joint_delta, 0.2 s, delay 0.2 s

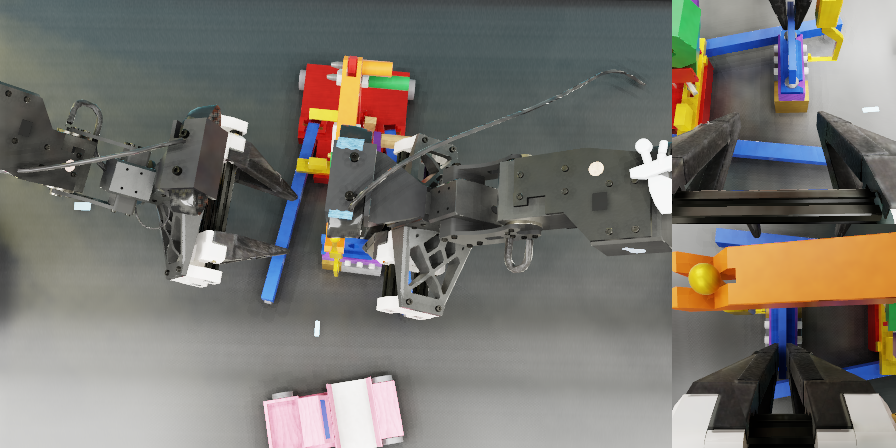R joints 1 5 32 -1 24 2, 33 -29 80, 4 50 -86, 100 -9 -1, 4. L joints 17 7 55 36 -32 -18, 51 56 78, -8 -84 -54, -99 10 -1, 50. Camera -149 -10 780, 27 2 -96, 3 -100 -1

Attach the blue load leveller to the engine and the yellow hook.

R503497500515501486496 L502500510504501489501
